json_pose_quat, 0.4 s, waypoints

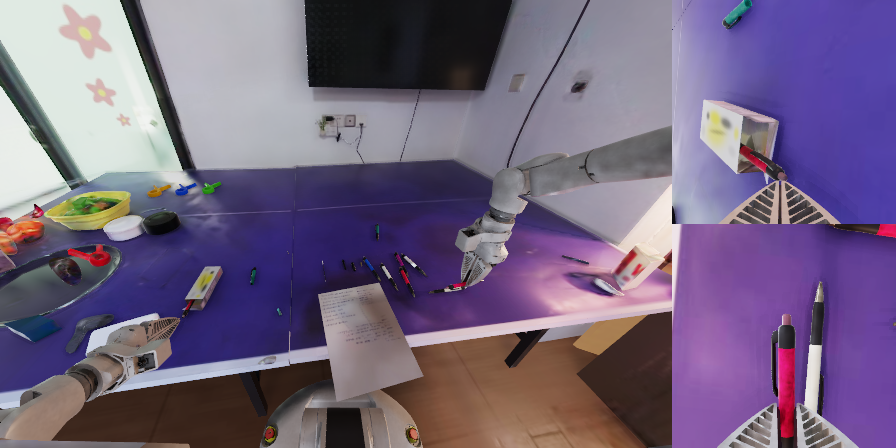R 396 -394 65, -1 4 -100, 97 24 0, 9. L 272 475 30, 85 4 -53, -52 -14 -84, 0. Base. Camera -112 27 610, 84 0 -55, 0 -100 1
{"right": {"position": [0.396, -0.394, 0.065], "rotation": [0.017, -0.615, -0.788, -0.012], "gripper": 0.009}, "left": {"position": [0.272, 0.475, 0.030], "rotation": [0.332, -0.666, 0.565, -0.355], "gripper": 0.000}, "base": [0.000, 0.000, 0.000]}

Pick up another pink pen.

{"right": {"rotation": [0.016, -0.614, -0.789, -0.012], "gripper": 0.000}, "left": {"position": [0.270, 0.473, 0.022], "rotation": [0.347, -0.636, 0.603, -0.335]}}
